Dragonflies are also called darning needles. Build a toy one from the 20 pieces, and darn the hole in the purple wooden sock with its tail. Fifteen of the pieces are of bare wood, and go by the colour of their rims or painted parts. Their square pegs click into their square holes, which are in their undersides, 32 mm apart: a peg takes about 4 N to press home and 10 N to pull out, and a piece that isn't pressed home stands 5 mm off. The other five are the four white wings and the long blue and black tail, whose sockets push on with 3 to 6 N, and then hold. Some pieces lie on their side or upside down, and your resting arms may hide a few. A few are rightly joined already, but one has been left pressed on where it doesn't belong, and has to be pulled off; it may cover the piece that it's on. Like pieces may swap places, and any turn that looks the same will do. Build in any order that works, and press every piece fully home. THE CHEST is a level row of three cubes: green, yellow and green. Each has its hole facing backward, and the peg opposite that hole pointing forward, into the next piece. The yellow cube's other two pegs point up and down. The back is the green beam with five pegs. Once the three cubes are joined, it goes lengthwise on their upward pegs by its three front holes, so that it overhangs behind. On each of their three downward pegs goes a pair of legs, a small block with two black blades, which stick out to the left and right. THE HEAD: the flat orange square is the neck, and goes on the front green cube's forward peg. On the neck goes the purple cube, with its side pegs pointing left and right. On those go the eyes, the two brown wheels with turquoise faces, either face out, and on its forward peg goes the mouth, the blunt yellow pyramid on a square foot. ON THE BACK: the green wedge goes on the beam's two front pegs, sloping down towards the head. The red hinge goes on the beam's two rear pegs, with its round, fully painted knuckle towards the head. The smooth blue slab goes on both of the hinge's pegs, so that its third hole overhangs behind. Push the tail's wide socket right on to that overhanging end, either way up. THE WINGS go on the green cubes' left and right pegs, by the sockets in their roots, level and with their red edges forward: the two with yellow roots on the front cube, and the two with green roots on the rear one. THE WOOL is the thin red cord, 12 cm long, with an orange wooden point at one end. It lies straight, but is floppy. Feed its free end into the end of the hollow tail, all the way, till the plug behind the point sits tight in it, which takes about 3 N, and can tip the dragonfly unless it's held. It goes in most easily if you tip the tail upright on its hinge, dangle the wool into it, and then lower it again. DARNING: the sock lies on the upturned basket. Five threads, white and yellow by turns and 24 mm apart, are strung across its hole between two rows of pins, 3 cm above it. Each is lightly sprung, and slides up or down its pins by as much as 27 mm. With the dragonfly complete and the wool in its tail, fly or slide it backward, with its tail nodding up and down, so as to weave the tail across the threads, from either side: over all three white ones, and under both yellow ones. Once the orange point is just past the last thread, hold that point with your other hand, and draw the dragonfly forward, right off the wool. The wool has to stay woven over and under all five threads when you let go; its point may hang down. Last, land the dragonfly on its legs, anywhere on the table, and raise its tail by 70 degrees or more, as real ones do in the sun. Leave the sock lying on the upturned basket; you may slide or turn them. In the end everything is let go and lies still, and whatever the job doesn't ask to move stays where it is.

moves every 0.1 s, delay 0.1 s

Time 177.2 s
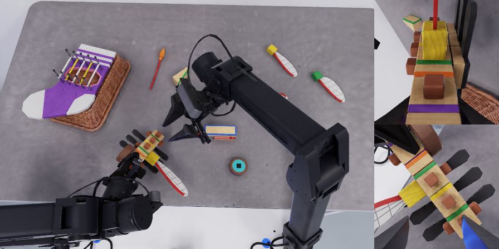C567 R488666313427555460454504589045 L467669298515548586446577466031

R497509502521479509500 L502500499501507502490
R498509501518482508500 L503500499500504500490
R499509501516484506500 L503500499500503499490
R499510500512487504500 L503499500
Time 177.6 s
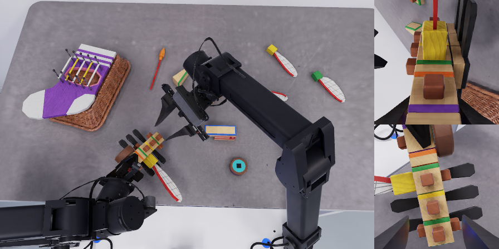C567 R485668315429556457435472570045 L467670298518548586441575471031

R499511498509490502500 L503499500
R499512496504495499500 L504499500499501497490
R498511496501498498500 L504499500499501497490
R501509498499500497500 L504499500
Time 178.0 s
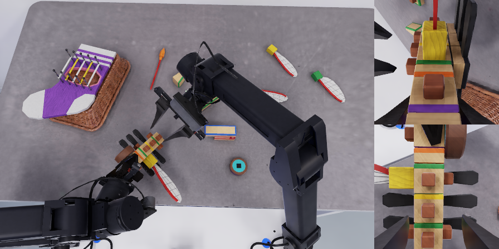C567 R482670314431556455431464563045 L467670298518548586441575471031

R504507499499501496500 L503499499
R506506500498501496500 L503499499
R506505500498501496500 L503499500
R506504500498501496500 L503499500
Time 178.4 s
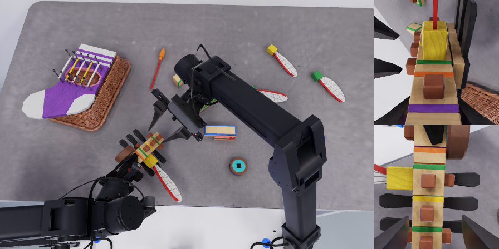C567 R482671314431557456431464562045 L467670298519548586441575471031

R506505500498501496500 L503499500
R506505499498501496500 L503499500
R506505499498501496500 L503499500
R506505500498501496500 L503499499
R506505500498501496500 L503499499
R506505500498501496500 L503499500
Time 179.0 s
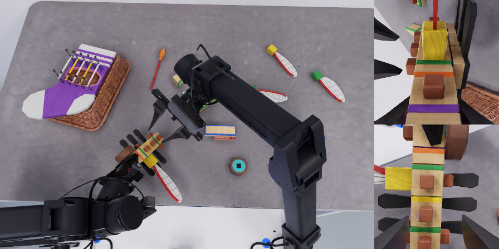C567 R481670314431557456431464562045 L467670298519548586441575471031

R507505500498501496500 L502499500
R507506500498501496500 L502499500
R505504500498501497500 L502499500
R505504500498501497500 L502500500
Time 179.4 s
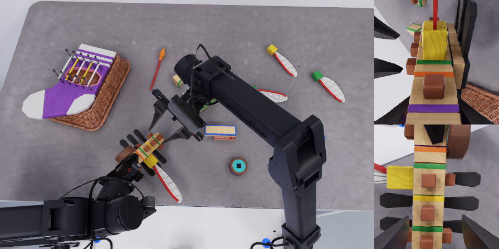C567 R482671314431557455430465562045 L467670298519548586441576471031

R505504500498501497500 L503500500
R505504500498501497500 L503499500
R505504500498501498500 L502499500
R505503501498501498500 L502499500
R504502501 L502499499
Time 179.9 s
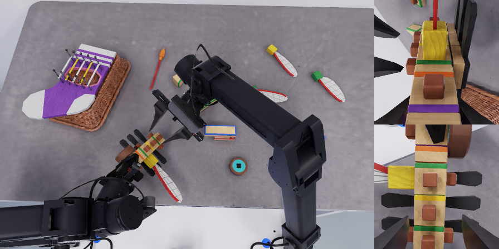C567 R482671314432557455430466563045 L467670298519548586441576471031

R503502500 L502499499
R502501500 L502499500
R502501500
R502501500
R502502500 L502499500
R501504498 L502499500
R499507497499502499500 L502499500
